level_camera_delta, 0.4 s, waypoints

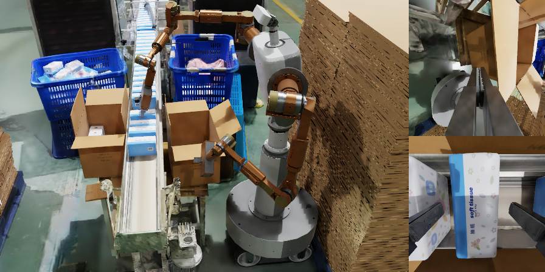R -331 1052 1772, -28 96 3, -11 -6 99, 84. L -12 1178 1483, -23 74 63, 3 -64 77, 0. Camera 1490, 0 56 83, 100 0 0

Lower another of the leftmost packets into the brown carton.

R500519502500500499458 L504504499500500500500
